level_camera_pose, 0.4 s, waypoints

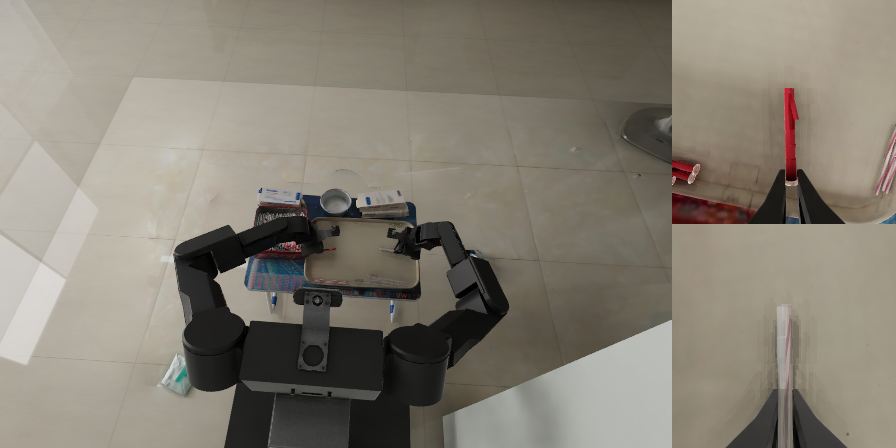R 232 1228 646, -47 87 13, 18 -6 98, 8. L -42 1191 626, 33 94 6, 17 0 -98, 7. Camera 1248, 1 85 52, 100 -1 0
R558807412453587513518494598008 L490798406533594506517500402007

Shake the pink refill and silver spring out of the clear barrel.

R551797414448580531504466594002 L496798407533594506518500402002
